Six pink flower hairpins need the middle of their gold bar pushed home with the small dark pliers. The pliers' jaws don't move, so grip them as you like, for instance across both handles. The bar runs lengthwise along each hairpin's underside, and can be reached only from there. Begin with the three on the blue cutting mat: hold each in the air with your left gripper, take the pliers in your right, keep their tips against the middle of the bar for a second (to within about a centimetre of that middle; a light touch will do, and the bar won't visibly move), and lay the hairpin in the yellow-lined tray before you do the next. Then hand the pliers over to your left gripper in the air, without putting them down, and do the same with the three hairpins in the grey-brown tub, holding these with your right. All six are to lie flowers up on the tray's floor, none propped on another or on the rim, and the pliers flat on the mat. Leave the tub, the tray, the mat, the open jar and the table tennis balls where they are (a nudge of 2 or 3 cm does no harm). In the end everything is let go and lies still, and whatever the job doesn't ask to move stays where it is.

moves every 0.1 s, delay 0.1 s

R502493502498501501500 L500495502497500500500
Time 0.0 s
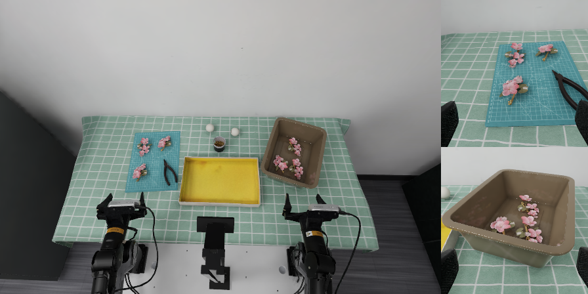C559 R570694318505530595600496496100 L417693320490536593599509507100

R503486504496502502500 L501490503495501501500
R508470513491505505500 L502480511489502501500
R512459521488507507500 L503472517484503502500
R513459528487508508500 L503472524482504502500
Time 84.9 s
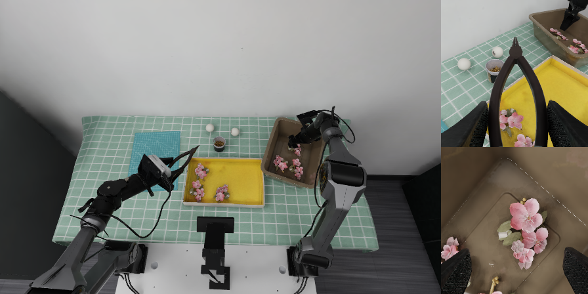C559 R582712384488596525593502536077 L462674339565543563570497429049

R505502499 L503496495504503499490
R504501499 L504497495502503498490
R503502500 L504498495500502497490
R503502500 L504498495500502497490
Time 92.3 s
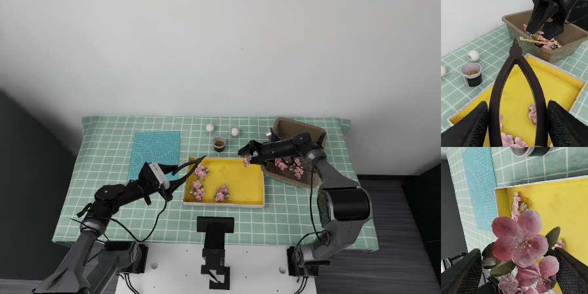C559 R520691354423562515561579488060 L467674330576540551557496418049

R480481480492505513490 L509508476498513500490
R480480479491505514490 L507506481499510500490
R480478477490506515490 L505504485499508501490
R484481480491505512490 L504504489500506501490
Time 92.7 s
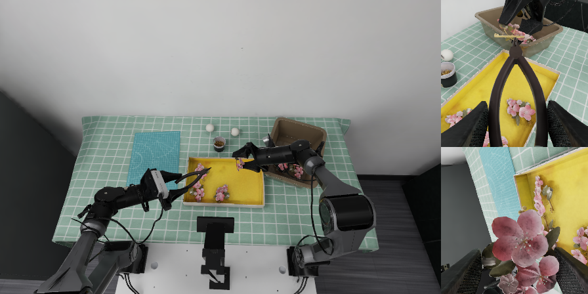C559 R513686348416552516548584475060 L469676323583540540546494412049

R485481481491505513490 L502503493500504501490
R486482481491505513490 L501502497
R486482481491505513490 L500502498
R488483483492504511490 L500502499
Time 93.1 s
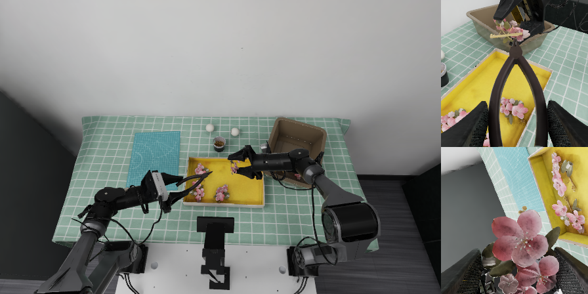C559 R508683342411543517534586463060 L470676321584540537543493410049

R491484485493504510490 L500502499
R493485487494503509490 L500502499
R494487489495502508490
R494488490496502507490
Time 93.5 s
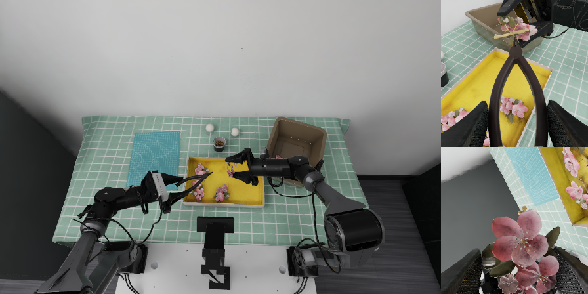C559 R505680338409536519524586455060 L470676321584540537543494410049

R496489492497501505490
R496489492497501506490
R496489492496502506490
R496490492497501506490
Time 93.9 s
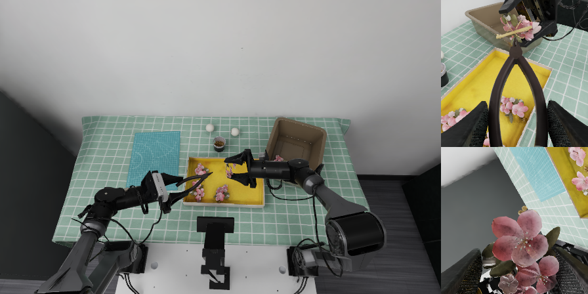C559 R504679336408532520519585451060 L470676321584540537542494410049

R497491494498500504490
R498492496
R498492496
R499492496
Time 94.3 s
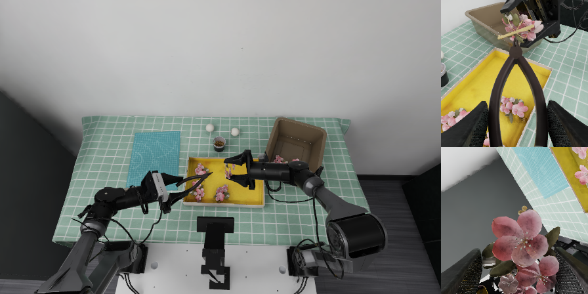C559 R504678335407531520516584448060 L470676321584540537542494410049

R499493496
R499494497
R499496497
R499497498
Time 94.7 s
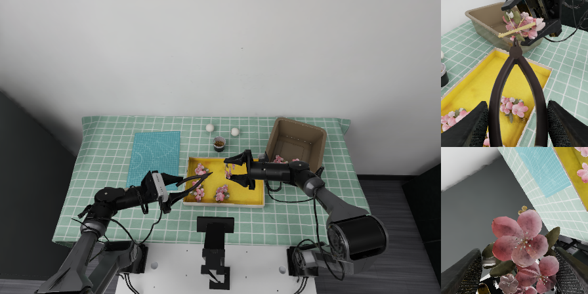C559 R503677335407530521516584449060 L470676321584540537542494410049

R499498499
hold
hold
hold
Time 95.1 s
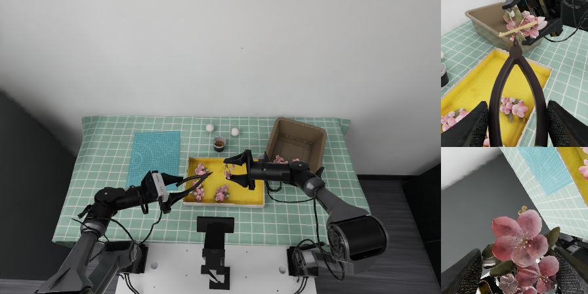C559 R503676335406529520515584449060 L470676321584540537542494410049

L503501501
L506503503
L512506506
L514506510
L513506511
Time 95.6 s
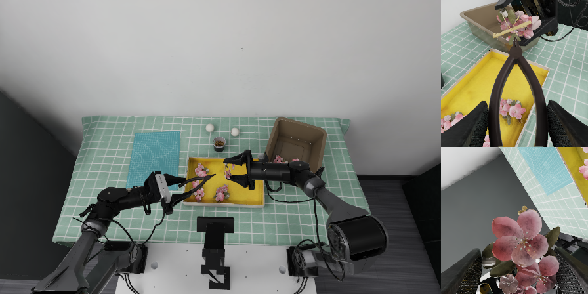C559 R503676335406529520515584449060 L474677320585540535540495408049

L511505511500497500490
L510504510500497500490
L509503509
L507502508
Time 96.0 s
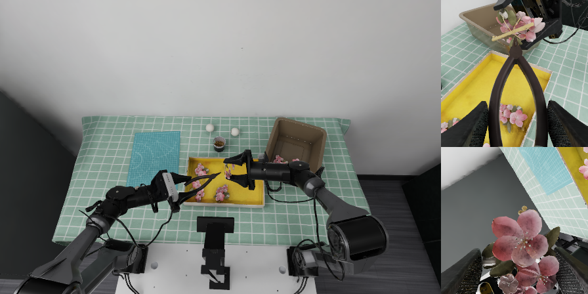C559 R503676335406529520515584449060 L477679322584540536541496409049

L506499507
L507498506
L506497506
L505496507
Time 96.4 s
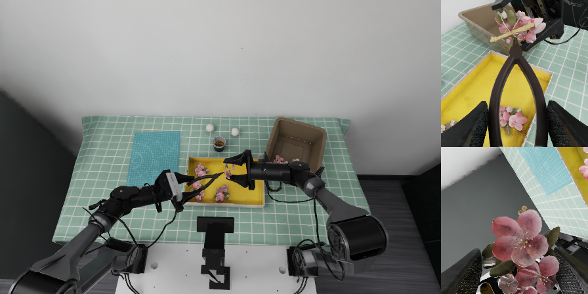C559 R503676335406529520515584449060 L479679322584541536541496409049

L504496507
L503495506
L503494505
L503494504
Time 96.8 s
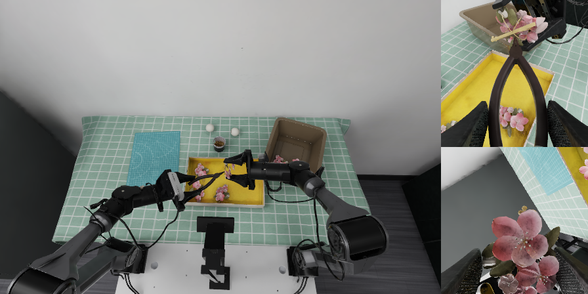C559 R503676335406529520515584449060 L480680323583541537542496409049

L503495504
L502495504
L502494504
L502495503
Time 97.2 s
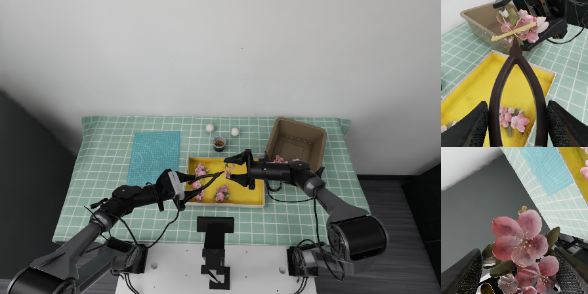C559 R503676335407529521515585449060 L480680324583541537542496409049

R499501498 L501496502
R499501497 L501498500
R499500497 L501498500
R499501497 L501498500
R499501497 L501498500
R499500497
R499500498
R499500498
R499500498
R499500498
R499500498
R499500498
R499500498
R499500498
R499501498
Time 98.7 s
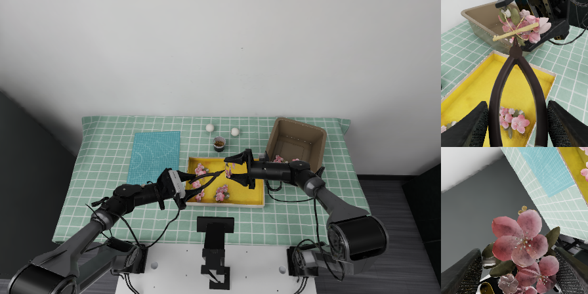C559 R504676335407529521515585449060 L480680324583542537543495410049

R499501498
R499500498 L496500499
R499500498 L491502498
R499500498 L482504500500499500490
L474507500500498501490
R503501503 L469505508500493502490
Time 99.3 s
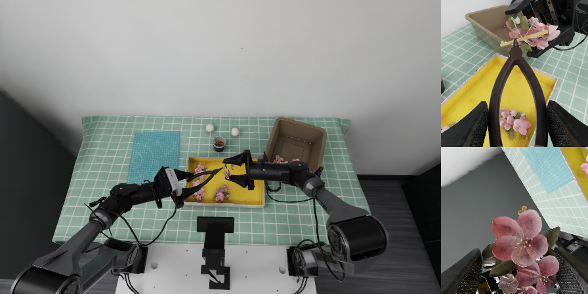C559 R502676334406529518516585449060 L478678326584539538544493411049

R505501507500503500490 L467505517499488504490
R505501507500504500490 L476508513498490505490
R503503506501501498490 L478503517498488504490
R501505505503499496490 L476499523498485504490
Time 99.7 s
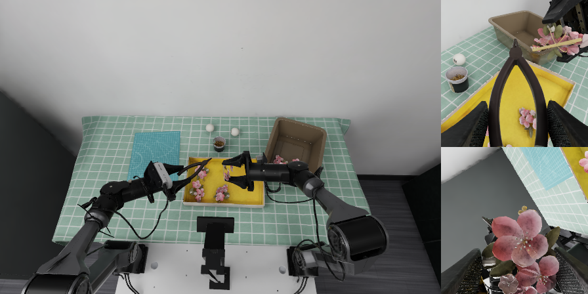C559 R502676333406529517516584449060 L470676332580538547553493415049

R500505504503499496490 L477500521498486504490
R498510504505495493490 L479502517498488504490
R495516503507491489490 L481505513498490504490
R494521503510488485490 L485508508498493504490
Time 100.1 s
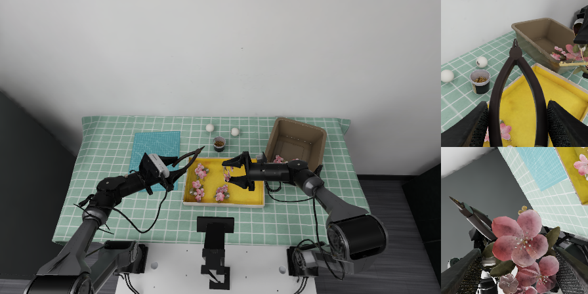C559 R502678333406532514522585452060 L466672339574537556563492423049

R494524502512486483490 L488510504498495504490
R495526504513485483490 L491512500498496505490
R496526505513485483490 L491513500498497505490
R497526507513485483490 L492513499498497505490
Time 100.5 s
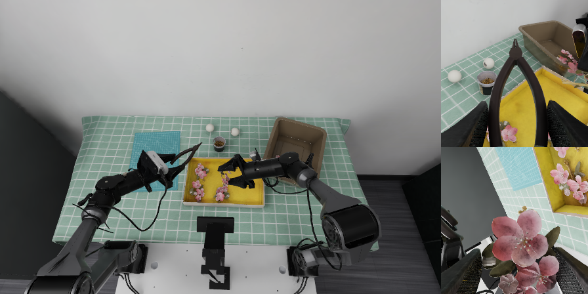C559 R500684332412547503543584466060 L464671341572537559565492425049

R498526508514485484490 L493512498499498504490
R499525510514485484490 L493511499499498504490
R500525512515485484490 L495508498499499502490
R501524514515485484490 L497505499
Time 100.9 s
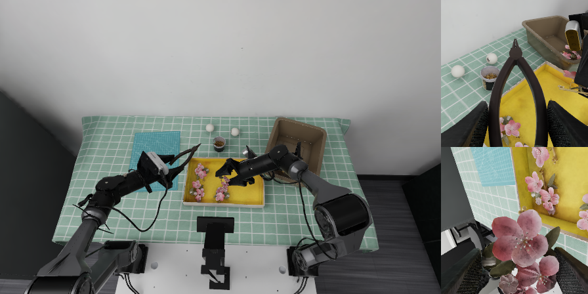C559 R500692333422562494562577486060 L463673341570540559567493426049

R501523516516485485490 L499503499
R501522518516485486490
R501521520516485486490
R500520522517485486490
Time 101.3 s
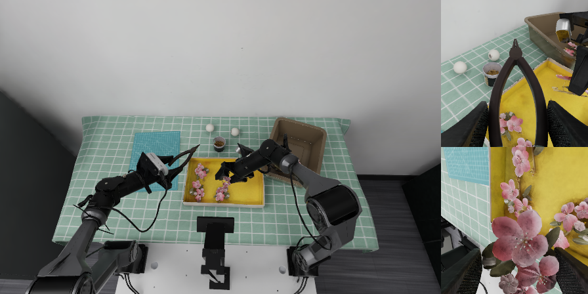C559 R501699336435575490575566509060 L462674340569541560567494426049

R500519523518485486490
R499517525518485487490
R499516526518485487490
R498515528518485487490
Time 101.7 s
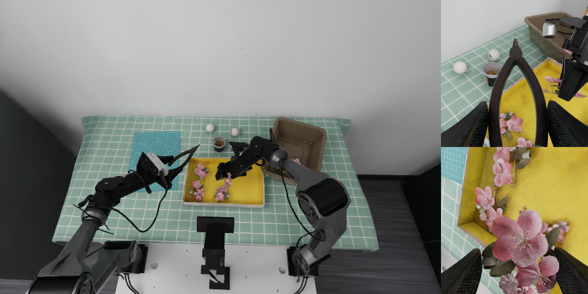C559 R501705341449586492580551532060 L462674340569541560567494426049

R497514529518485488490
R496512531519485488490
R495511532519484489490
R494517529517486491490
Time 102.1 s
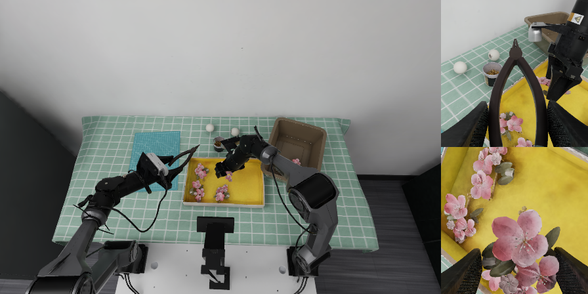C559 R501710349465594500578529555060 L462674340569541560567494426049

R494523525515488493490
R495517518511493496490
R495517512507496498490
R496517508505498500490
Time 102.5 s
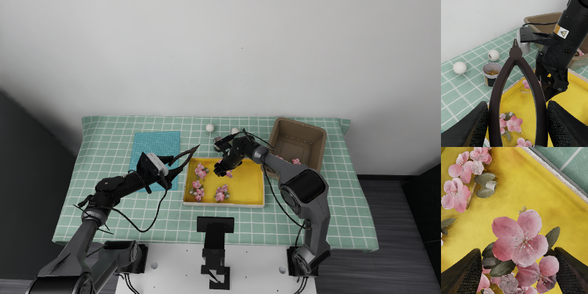C559 R501715353471596505574519564060 L462674340569540560567494426049

R497520506504499500490
R498519505504499500490
R497514505503499501490
R496511505503499501490
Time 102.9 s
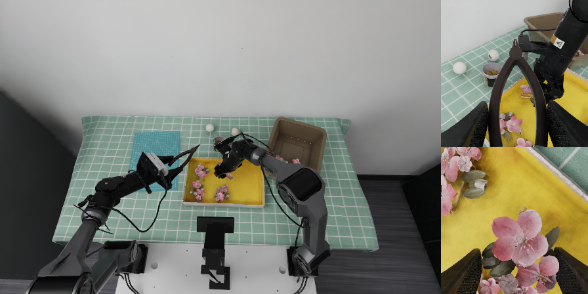C559 R502721353472596507574517565060 L462674340569540560567494426049

R496510504503499501490
R497511504503500501490
R497511503
R496509503
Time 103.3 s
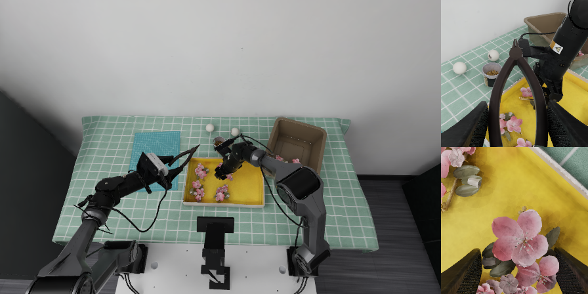C559 R502723353473596507574516566060 L462674340569540560567494426049

R496507503
R496506504
R496505504
R496504504
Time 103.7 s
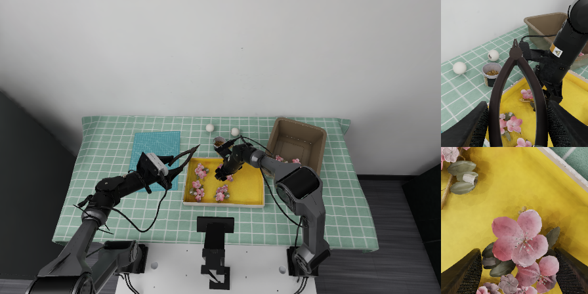C559 R502725353473596507574516566060 L462674340569540560567494426049

R496503504
R496502504
R496502504502500502514
R496502503502500501513
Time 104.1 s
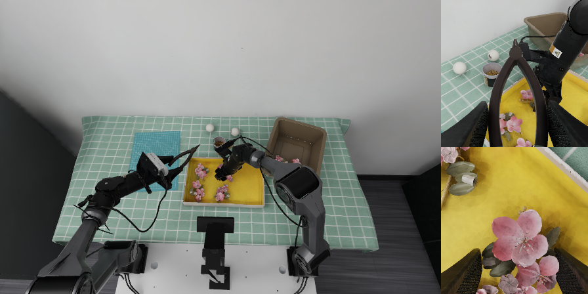C559 R502726353472596508573516566061 L462674340569540560567494426049

R498501502501500501509
hold
hold
hold
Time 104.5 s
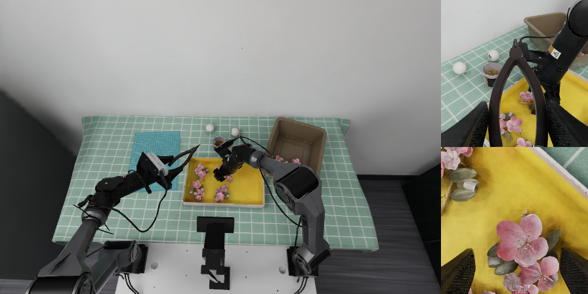C559 R501726354471595509573516566071 L462674340569540560567494426049

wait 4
R500499500
R500497499
R501490499
R502484498
R508472501
R513461505502502500500
R527456514504504499500
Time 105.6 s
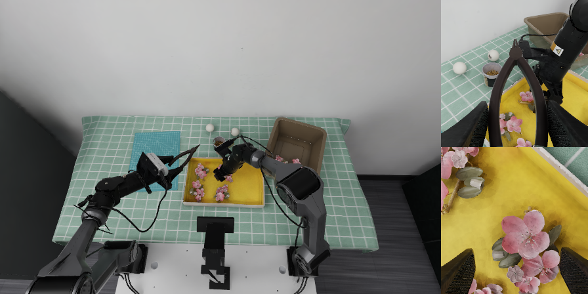C559 R502722353471595508573516567071 L462674340569540560567494426049

R540454520506507499500
R545461521507507499500
R544468517506507498500
R543474513505506498500
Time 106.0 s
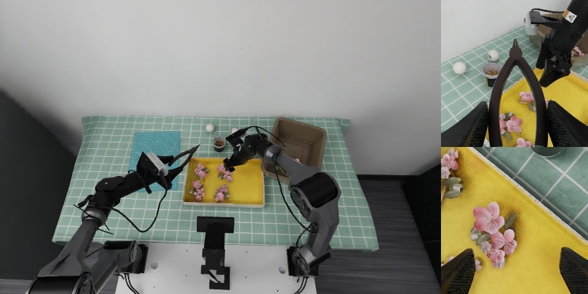C559 R513710359472595516577512562071 L462674340569540560567494426049

R530483506502504498500
R531485504502504497500
R536484504502504497500
R544482505503505496500
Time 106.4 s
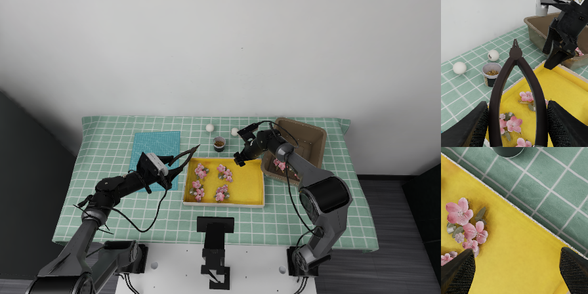C559 R523705362475594521581509558071 L462674340569540560567494426049

R532486503503504497500
R533488501502504496500
R537489500501505496500
R545488500501506495500
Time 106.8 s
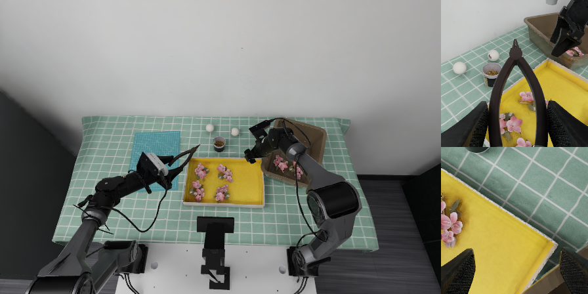C559 R534702364478594525584505553071 L462674340569540560567494426049

R534490499501504496500
R534492497500504496500
R538493495499505496500
R545493494499506495500
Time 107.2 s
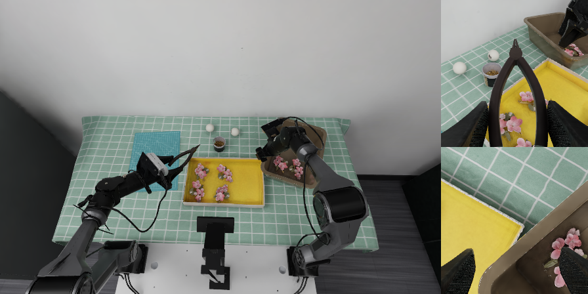C559 R545700364483595527588502548071 L462674340569540560567494426049

R533494495500504496500
R533500494499504496500
R535506494498505496500
R533506494499505496500
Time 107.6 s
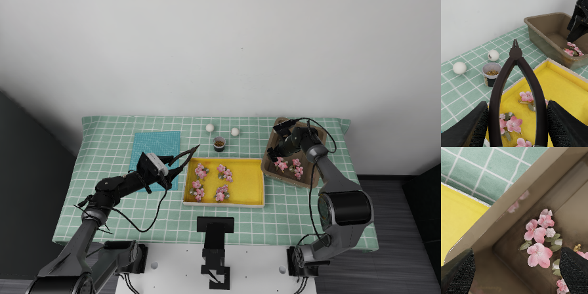C559 R556700363488596526590500543071 L462674340569540560567494426049

R523511498500504496500
R514514502501502497500
R509515504
R508516504
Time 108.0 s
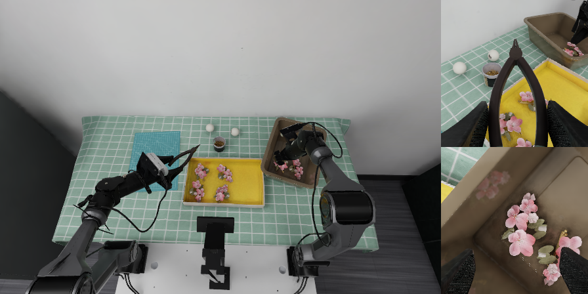C559 R563704362492596525592498539071 L462674340569540560567494426049

R507514503
R506509503
R504507502
R503507502
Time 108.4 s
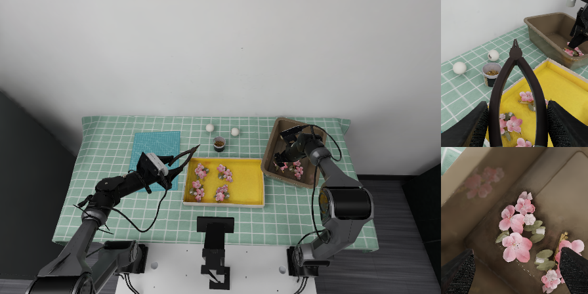C559 R564709362492596525592497539071 L462674340569540560567494426049

R503508502
R503509503
R502509503
R502506502
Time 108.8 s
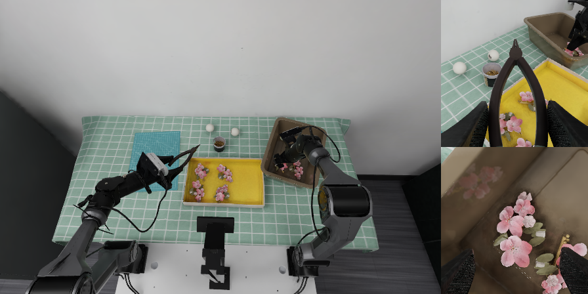C559 R564712363493596526592497539071 L462674340569540560567494426049

R502503501
R502500501
R502500501
R502500501
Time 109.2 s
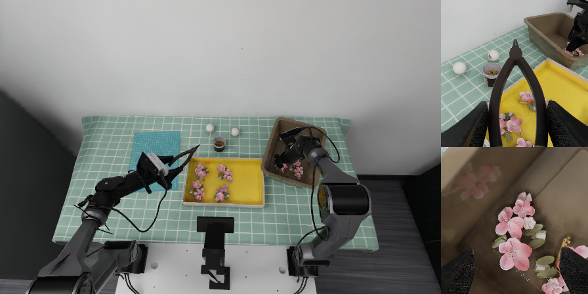C559 R564713363493596526592496539071 L462674340569540560567494426049

R502500501
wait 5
R500504502499500501500
R500508504499500502500
R499513506499500503500
R498515508499500504500
R497516509500500504500
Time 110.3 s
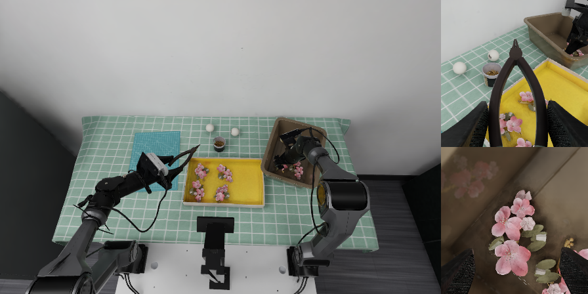C559 R565717363491597523592499539071 L462674340569540560567494426049

R497515508
R497509507
R498508505
R498508504
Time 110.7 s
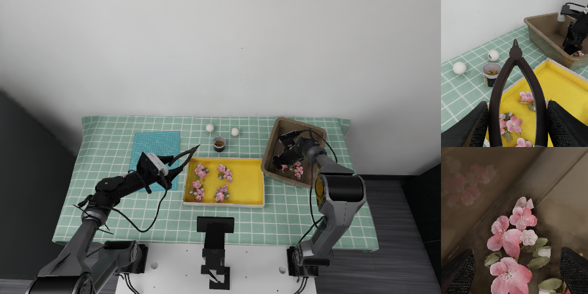C559 R564722365489597523592501539071 L462674340569540560567494426049

R498508503
R497508502
R497507501
R497508501
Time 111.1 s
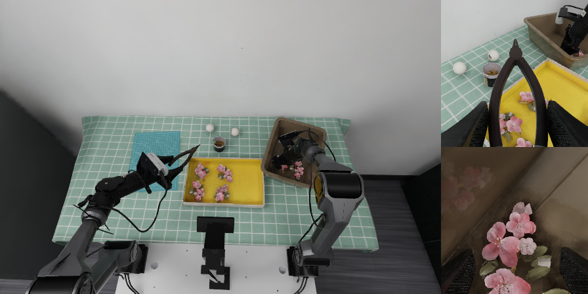C559 R564724367489596524592501539071 L462674340569540560567494426049

R496508501
R496506500
R496504499
R497502498
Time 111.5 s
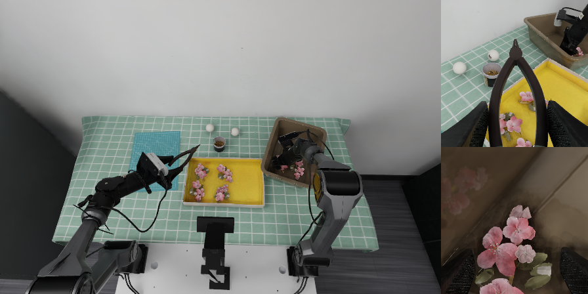C559 R565726367489596524592501539071 L462674340569540560567494426049

R497501498
R497501498
R497501498
R497500498
R498500499
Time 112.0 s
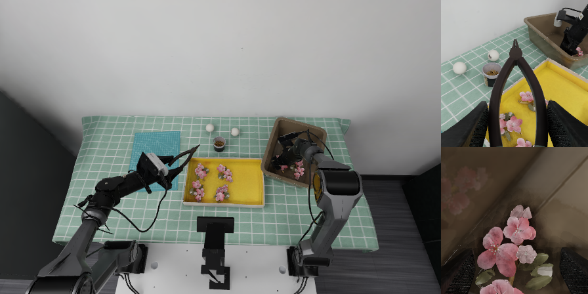C559 R564727367489596524592501539071 L462674340569540560567494426049

hold
hold
R499500500500500500474
R499500500500500500474
R500500500500501500486
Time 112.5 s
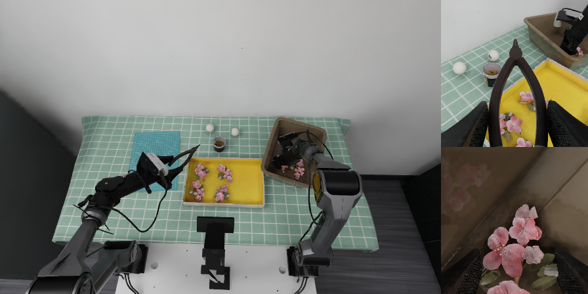C559 R564727367488596524592501539060 L462674340569540560567494426049

R500500500500501500487
R500500500500500500487
R500492500
R500484500
R500470500
R500457501
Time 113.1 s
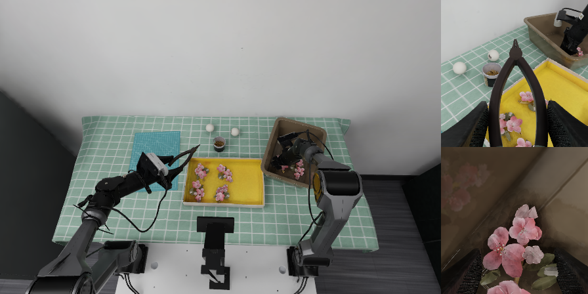C559 R564725367488596523592502538060 L462674340569540560567494426049

R500454502
R494454498500501502490
R489455494500502505490
R488462493500502505490
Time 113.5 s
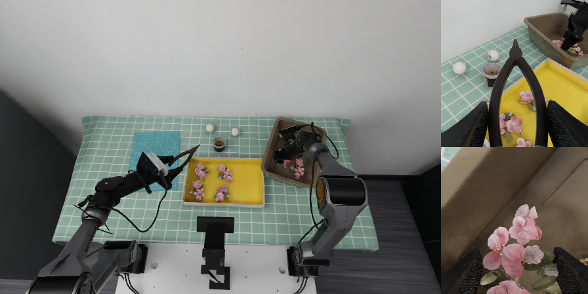C559 R563713367487596523592503538060 L462674340569540560567494426049

R480469488500503509490
R471473484499504514490
R471478484499504514490
R468480480498504515490
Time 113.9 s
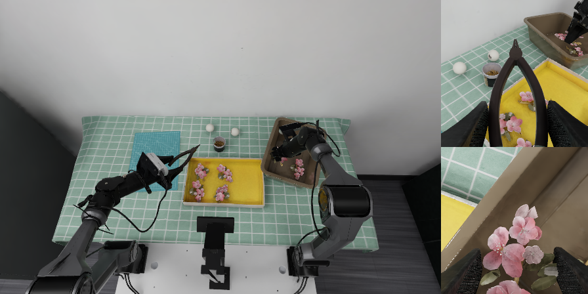C559 R556704364478595524593513535060 L462674340569540560567494426049

R466480478497505517490
R469482479497504516490
R468481479497504517490
R466480478496504518490
